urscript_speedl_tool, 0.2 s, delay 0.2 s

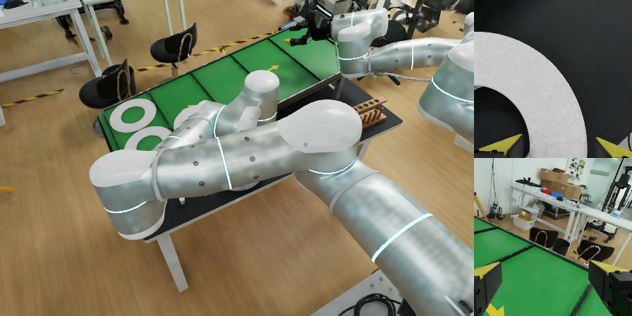R 217 692 1293, -86 34 37, 33 -17 93, 85. L 68 905 745, 1 100 0, 96 -1 -28, 59. Camera 958, -1 76 65, 100 1 0

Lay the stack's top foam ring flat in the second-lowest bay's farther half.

speedl(in_tool([0.000, 0.000, 0.000, 0.00, 0.00, 0.00]), a=5) # right
rq_move(0) # right
speedl(in_tool([0.000, 0.000, 0.000, 0.00, -0.01, -0.04]), a=5) # left
rq_move(127) # left
